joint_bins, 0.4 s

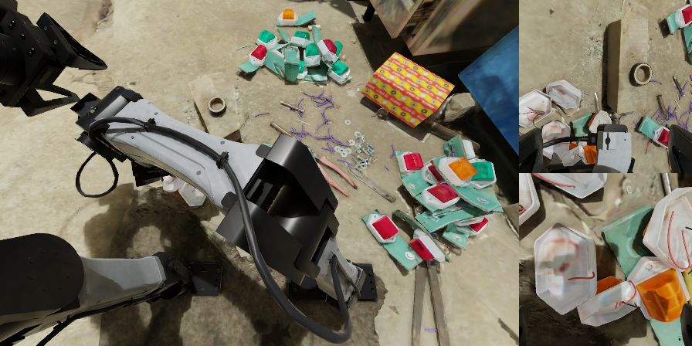R joints 60 125 112 -70 6 43, 247 195 106, 15 5 -99, 28 -96 -1, 98. L joints 31 92 109 -84 26 -8, 325 292 308, 53 -20 -83, 41 -79 46, 80. Camera 62 -2 563, 37 0 -93, 1 -100 1

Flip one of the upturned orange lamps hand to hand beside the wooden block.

132 138 138 127 128 128 255 129 129 128 128 129 127 206
